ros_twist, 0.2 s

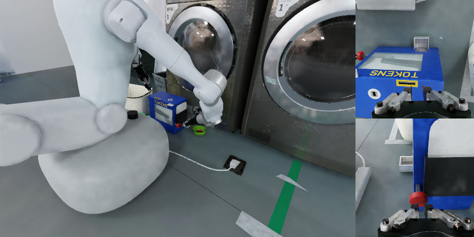R 409 -90 92, 0 81 -58, 100 -1 0, 9. L 366 154 312, 34 -13 -93, -1 99 -15, 18. Camera -395 -740 728, 67 56 -49, 64 -77 0

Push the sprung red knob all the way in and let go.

right_twist: {linear: {x: 0.000, y: 0.041, z: 0.001}, angular: {x: 0.00, y: 0.00, z: 0.00}}
right_gripper: {position: 0.009}
left_twist: {linear: {x: 0.000, y: 0.000, z: 0.000}, angular: {x: 0.00, y: 0.00, z: 0.00}}
left_gripper: {position: 0.018}
